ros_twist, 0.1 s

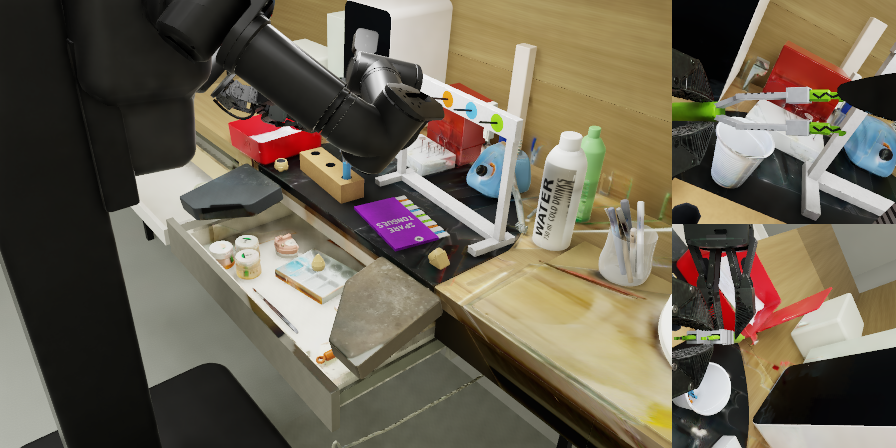R 451 80 198, 34 80 -48, 83 -50 -25, 14. L 479 182 120, 88 -28 -37, -46 -39 -80, 18. Camera -380 -1075 737, 49 70 -52, 81 -58 -1

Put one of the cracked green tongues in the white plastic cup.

right_twist: {linear: {x: 0.013, y: 0.021, z: -0.015}, angular: {x: 0.00, y: 0.00, z: 0.00}}
right_gripper: {position: 0.013}
left_twist: {linear: {x: 0.001, y: -0.003, z: 0.000}, angular: {x: 0.00, y: 0.00, z: 0.00}}
left_gripper: {position: 0.000}
